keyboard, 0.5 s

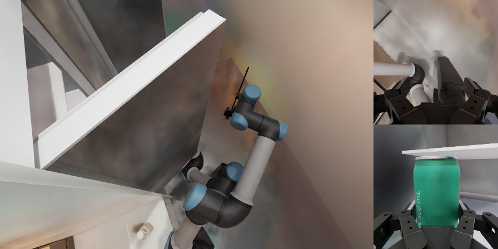R -358 1111 208, -69 0 -72, -72 0 69, 59. L 277 940 419, 0 100 0, 95 0 -31, 85. Camera 1546, 0 92 38, 100 0 0

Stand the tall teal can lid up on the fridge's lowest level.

R> a33 f8 s63 e3 x40
